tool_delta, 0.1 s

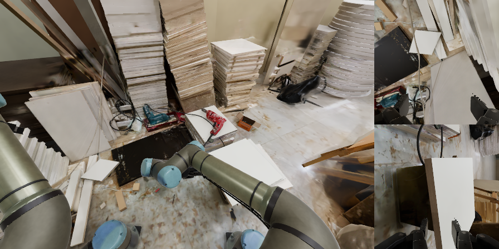R 96 712 355, 82 53 22, 52 -85 9, 39. L -678 425 375, 5 89 46, -100 2 7, 88. Camera 987, 1 71 70, 100 -2 0

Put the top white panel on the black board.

R468487517466511492500
